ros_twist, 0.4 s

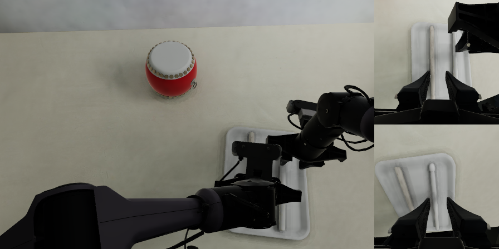R 272 -233 58, -3 6 -100, -17 -98 -5, 37. L 209 -142 69, 41 -22 -89, -16 -97 17, 37. Camera 17 6 706, 47 1 -88, 2 -100 0

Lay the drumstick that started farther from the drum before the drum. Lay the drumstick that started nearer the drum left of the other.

right_twist: {linear: {x: 0.007, y: 0.016, z: -0.001}, angular: {x: -0.14, y: -0.14, z: -0.05}}
right_gripper: {position: 0.038}
left_twist: {linear: {x: 0.002, y: 0.000, z: 0.000}, angular: {x: 0.00, y: 0.01, z: -0.01}}
left_gripper: {position: 0.038}
